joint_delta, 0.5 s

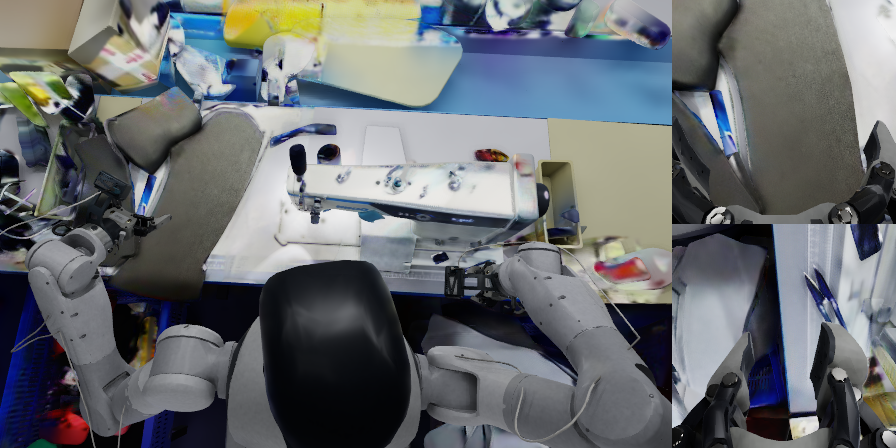R joints -81 64 59 -137 -33 -45 0, 214 -348 104, 3 18 -98, 100 -6 2, 47. L joints 114 -53 -143 -122 11 -33 -77, 353 439 186, 76 -32 -57, -40 -92 -1, 126. Camera 30 -8 1149, 30 1 -96, 6 -100 1

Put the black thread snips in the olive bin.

R477492514502477496495499
